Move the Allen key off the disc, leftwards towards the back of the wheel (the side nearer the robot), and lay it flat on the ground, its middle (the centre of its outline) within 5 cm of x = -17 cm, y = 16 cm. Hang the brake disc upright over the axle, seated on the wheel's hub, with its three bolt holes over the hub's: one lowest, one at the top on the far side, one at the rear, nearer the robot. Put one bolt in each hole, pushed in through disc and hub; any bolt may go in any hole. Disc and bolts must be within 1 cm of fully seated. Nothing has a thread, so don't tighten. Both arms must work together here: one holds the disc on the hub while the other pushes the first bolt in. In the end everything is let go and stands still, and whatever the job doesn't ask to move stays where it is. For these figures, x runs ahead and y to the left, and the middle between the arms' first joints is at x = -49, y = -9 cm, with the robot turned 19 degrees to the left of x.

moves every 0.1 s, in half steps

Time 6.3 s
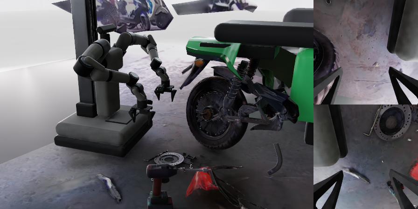C520 R480674648498600500593502464090e414585615 L515670733502600500406502535089e484585803

R524518496504512493460 L488520482500504500460
R549536497508524486460 L479538463499508498460
R536534498507520490460 L480534467498506499460
R529538508510520492476 L484532469499506498471
R547542503512526487493e525546499 L485538465502506494486e529524464
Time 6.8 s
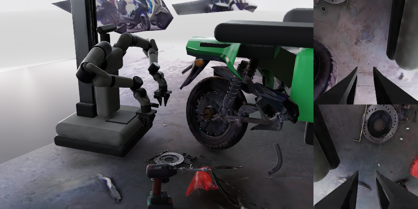C520 R490680645509599504585494448031e417593614 L511679727502600500408502539027e488591799

R539532501507520490500e522530502 L486528467499506498500e524512467
R534534505509518490500 L483526464498508499500
R552538508511524484500 L495530459498508493500
R537534502507518490500 L485528465499508498500
R531538509511518491500 L480532467499506498500
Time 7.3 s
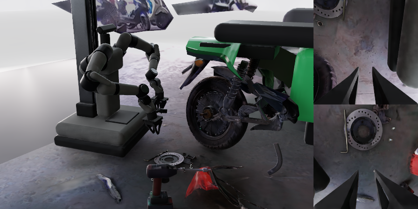C520 R500688643521598506573488433031e421604614 L505686718502600498411502545025e493598791

R549542503513526485500 L485540465500506494500
R537534502509520490500 L484530469499506498500
R532536513511518491500 L485532465498508499500
R550540506511526484500 L497540460499508496500
R538534504510520488500 L498526464497506495500
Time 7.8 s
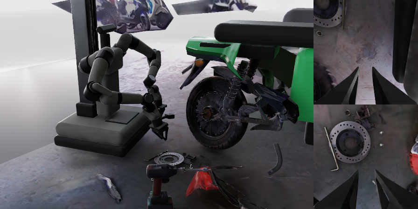C520 R512696641534594506556485419031e423617617 L502696710503600498413504550025e497607783

R534536512511518491500 L492530462499508498500
R553538504511526484500 L503540457499508496500e513526454
R540530505510520488500 L502528461499508498500
R534536513511518489500 L500526456496510499500
R551540504511526484500 L507538452498510499500
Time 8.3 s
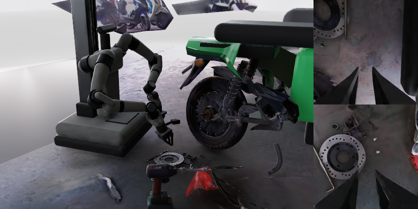C520 R522704639546589504539484409031e425629622 L503704701505600497416505554025e499613775

R538532504510520488500 L504530464498508499500
R536532512511518489500 L502528457497510497500
R553536502513526485500 L508538450499510498500
R538530504510520488500 L504530462498508499500
R536532512510520488500 L499528458498508501500
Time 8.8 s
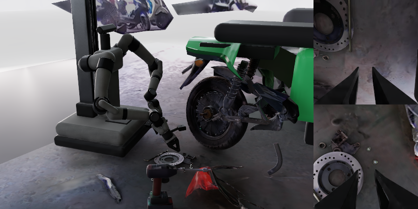C520 R532712639555583501520489403031e429641631 L504713692505600496420506560025e499619766

R552536498509528484500 L509536451499510498500
R541530501508520488500 L507526460499508498500
R535528510510516488500 L499522460498508499500
R541528501508520486500e520540555 L507528460498508499500
R538530498508522488500e523540560 L507530460498508499500
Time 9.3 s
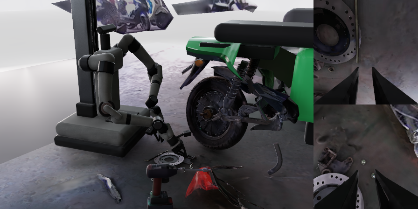C520 R543719635565576494499492400031e434649641 L506721684506600495424508565025e498625757

R521522514508512494500 L501514473500506500500
R519516514505508495500 L502510478500504500500
R522514504504510493500 L506512479499504498500
R521514500504510493500 L506512479499504498500
R519510499504510495500 L501510480
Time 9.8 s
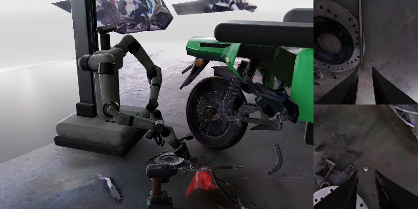C520 R547723637568573492491497400031e438652648 L507725679506600495426508567025e496627753

R515508500503508497500e511512528 L505506483498504499500
R514504502502506494500e507514527 L504504487
R510506507504504495500 L505504491
R507512512505504497500 L503504488500504500500
R506514508504504499500 L504504487
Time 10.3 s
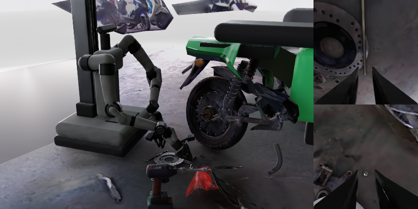C520 R550725636569571488486497401031e441653652 L507727677506600494428508568025e496628750

R507508504505504497500 L503504488
R507504504 L502502492
R505500504e502508515 L502500494
R503502505e500508515 L503498497
R502500507 L503498497
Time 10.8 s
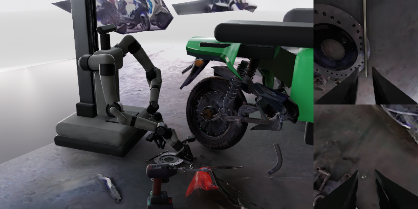C520 R551725635570570487484498401031e442654654 L507728676505600494428508569025e495629749

R499504510 L503498497
R498504508 L503498497
R500502506
hold
hold
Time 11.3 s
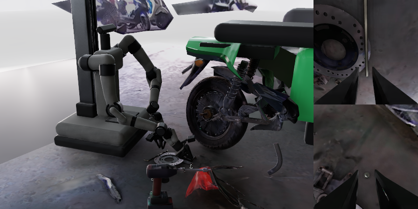C520 R551726636570570489485500401031e442654655 L507728675506600494428508569025e495629749

hold
hold
hold
R499514498 L497516495
R497524497 L494528490498500499500
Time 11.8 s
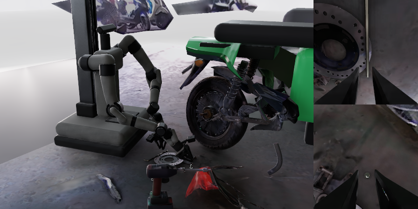C520 R551727637570571489485499401031e442654655 L508729675506600495428508569025e495630748

R497528495 L489530489
R502514494 L492520490
R503512497 L500514492
R507508496 L504512493
R504510495 L503512497
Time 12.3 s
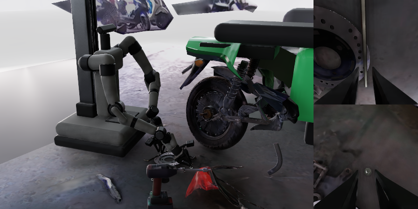C520 R549733637569572489485500401031e444654657 L506735674505600495428507569025e493633746

R505506495 L501508496
R507504496 L502506494
R507502496 L502506494
R505498495 L504506495
R506494493 L503508497
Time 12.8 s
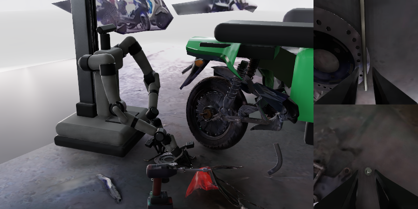C520 R549735637569572489485500401031e446653658 L506737674505600495428507569025e492634745

R506494493 L503508497
R506494493499502498470 L501504496496498499475
R504494495498502499470 L501500496496498499475
R504496495498500499485 L503498497497500497489
R501498496498500499494 L501498496498500499495
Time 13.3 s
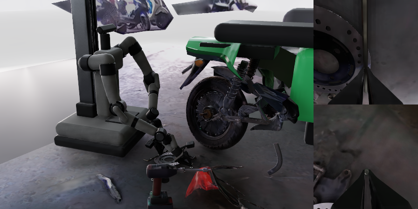C520 R550735637569571489485500401007e446653658 L506738674505600494428508569006e491635745

R501500496498500499494e498504506 L501498498498500499495
R500500500500500500494 L501498498498500499495
R499502504
R498502506
R496504505
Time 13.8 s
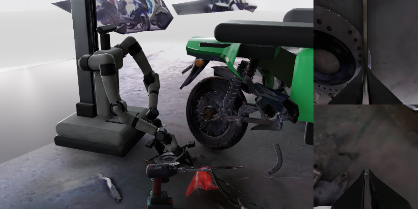C520 R551734635570570488484498401007e447653658 L506737674506600493428509569006e491635745

R497502503
hold
hold
hold
hold
R498460501501498502494 L499480502
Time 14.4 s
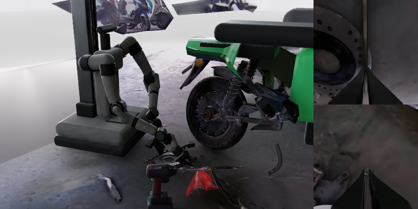C520 R551733637570571490485500401007e446653657 L506737673505600492428509569006e492634746

R496420505505496505494 L501458504
R492412500506490510494 L517462530504494501495
R483426493508488517494 L536478556506490502495
R486456492506490514494 L528496557508492502495
R495456503508488510494 L528500557506490502495
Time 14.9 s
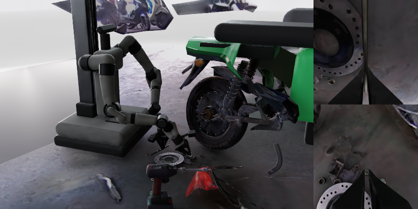C520 R548717639561579502493508401007e440653650 L510731681505600493426509566006e495630753

R493454510511486513494 L528498557503490503495
R493446502511486513494 L535498562503488503495
R496442501509486513494 L542502572505488504495
R493444504510486515494 L538500566503490503495
R495446505510486515494 L535498562503490503495
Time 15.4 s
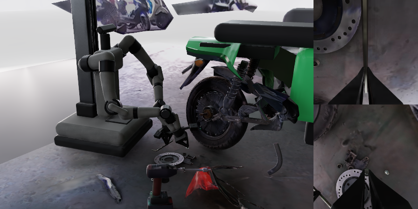C520 R545705643548586519503520402007e443646643 L517731696503600497420504560006e496627763

R497442503511486513494 L536500564503488503495
R495442505511486513494 L536498564503488503495
R491450502510488515494 L535498562503490503495
R489452501510486517494 L537500562503490503495
R489446503512486518494 L538500565503488503495
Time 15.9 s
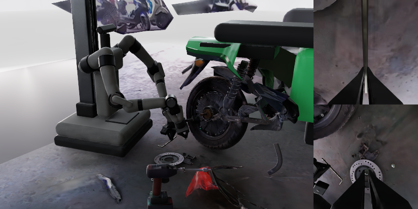C520 R542693647532588535513533406007e449634637 L526731711501600498415502553006e497623770

R492444498511488513494 L534502563503488503495
R492438500512486516494 L528514557506490502495
R484434504514482523494e541382480 L521524543504494501495
R497446497507488512494e530408488 L512518524
R508440488505492505494 L504522509
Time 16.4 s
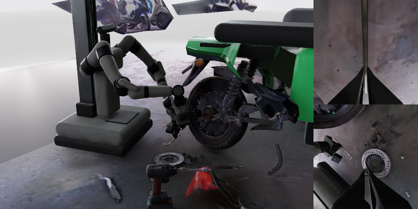C520 R538680650512586549519546413007e457613633 L532733720500600500412500548006e497623773

R499444496509490511494 L499530504
R492456498508488515494 L499532504
R509462498503492503494 L499518498
R512464503502492501494 L501506498
R501472502503492505494 L504502499
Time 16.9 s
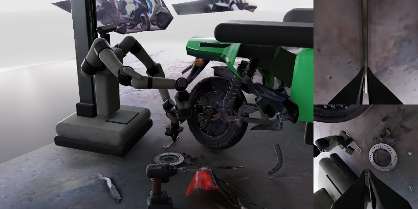C520 R536672650500583556519555419007e462601636 L531738721499600500412499548006e496626772

R498478499503494505494 L506500502
R506474500502494501494e515460521 L506500502
R504480499501494502494e517464521 L506500502
R505478504 L506500502
R508480502500496500494
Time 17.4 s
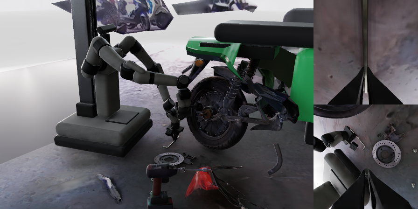C520 R535668651495581559520558421007e465595639 L531738721500600500412500548006e496626772

R503486497
R503488497499496502494
R501488498e511478520
R502490499
R509490498
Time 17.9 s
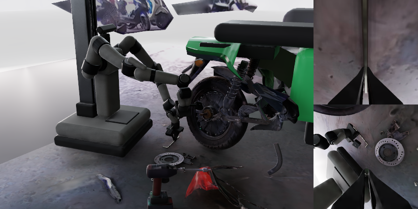C520 R534666652491579561520561423007e466592642 L531738721500600500412500548006e496626772

R510494494
R508498494
R507496496
R505496495
R505496495
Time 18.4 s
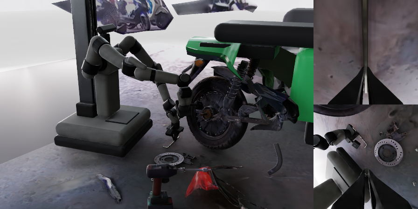C520 R534666651492580560520560423007e467591642 L531738721500600500412500548006e496626772

R503498497
hold
hold
hold
L498500499500500500520
L500500500500500500520
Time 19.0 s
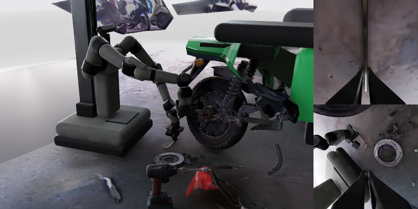C520 R535666651492580559521560422007e467591642 L531738721500600500412500548016e496626772

L500500500500500500515
hold
hold
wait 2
L500470500
L500440500
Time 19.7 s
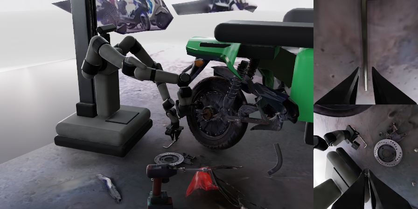C520 R535666651492580559521560422007e467591642 L531737720500600500413500549024e496625772

L507416473498504491500
L513410452497508481500
L506418435492514477516
L502424434490516475516
L506440450493514471509
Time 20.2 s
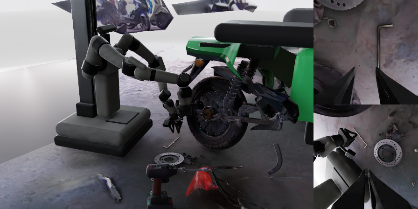C520 R535666651492580559521560422007e467591642 L532717708514599494418515556038e499615774

L504450455492516469500
L499464460490518468500
L491468458490520468500
L492470462490518468500
L493468459488518468500
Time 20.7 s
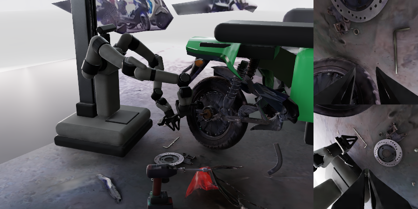C520 R535666651492580559521560422007e467591642 L532708698540590483436541565039e499613774

L495466459490518468500
L493466459490518468500
L493466457488520468500
L491466458488520468500
L490468460490518468500
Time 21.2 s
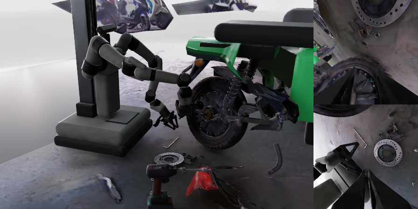C520 R535666651492580559521560422007e467591642 L531700688559573466463562569039e499614771

L495468459491518466500
L498468462491518466500
L496468463491518466500
L494468463491518466500
L494468461490518468500
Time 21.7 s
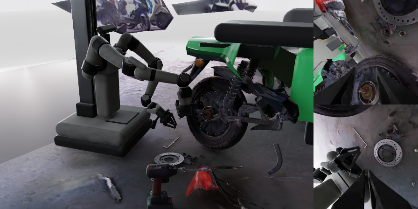C520 R535666651492580559521560422007e467591642 L529691676571548448498575567039e499617764

L494468461490518468500
L494470463489518466500
L492470462490520468500
L492470462490518468500
L490472462490518468500
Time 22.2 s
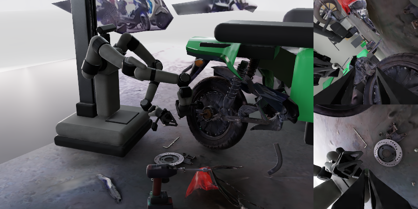C520 R535666651492580559521560422007e467591642 L529682666571521433532576557039e498619758

L488472461490518468500
L485472463490520468500
L487470463490520468500
L489470464490518468500
L487472463488518468500e490526485
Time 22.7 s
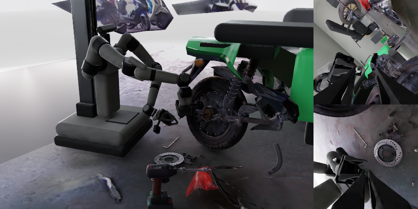C520 R535666651492580559521560422007e467591642 L527674656561495421562566543039e497622751

L499476473493512481500e494518498
L516484488
L518488497
L517486498
L506494500
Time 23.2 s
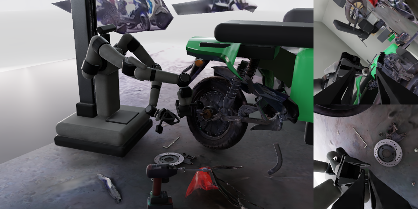C520 R535666651492580559521560422007e467591642 L529671653558491419566563540039e497624751

Le499506510
Le497506510
L499502504
L497508503
L499508504
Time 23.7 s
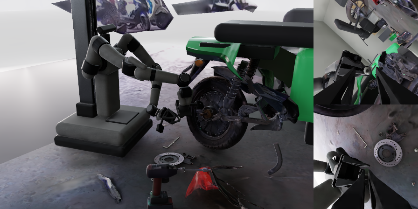C520 R535666651492580559521560422007e467591642 L530669652557489418567563539039e497624752

L499504504
hold
hold
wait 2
L505500497500500500495
L508500494500500500495
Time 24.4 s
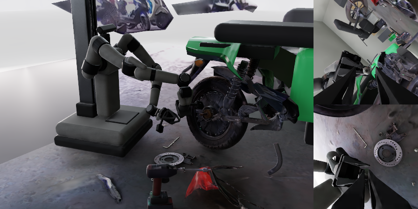C520 R535666651492580559521560422007e467591642 L530670653557490418567563539036e497624752

L508500494500500500492
L514494495499500498494
L514490494
L510492494500500500492e498506506
L503494497500500500495e498506508
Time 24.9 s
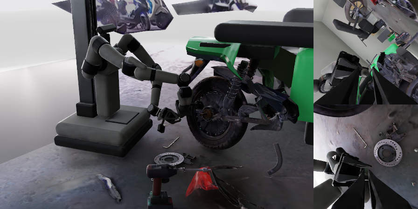C520 R535666651492580559521560422007e467591642 L532669651558491419566564539024e497624752

L500498500499500498492
L499500502500500500492
L500498500501500498492
L504496501499500498493
L502500501500500500494
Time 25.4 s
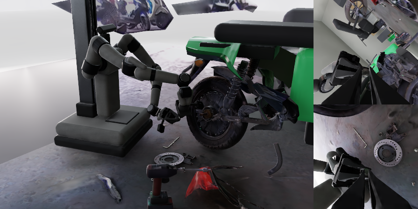C520 R535666651492580559521560422007e467591642 L532669651558491419566564539015e497625753

L502498501501500498495
L502498501501500498506
hold
hold
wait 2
R500500500502498501525
